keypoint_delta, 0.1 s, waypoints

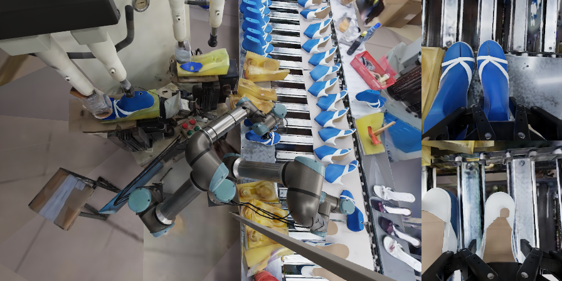R 736 1336 -42, -5 100 0, 7 1 100, 87. L 409 1229 409, 1 100 -9, 0 -9 -100, 54. Camera 1347, 5 96 28, 100 -5 0

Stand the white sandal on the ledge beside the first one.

R500504499502501539496500460 L501495499498497466498504534
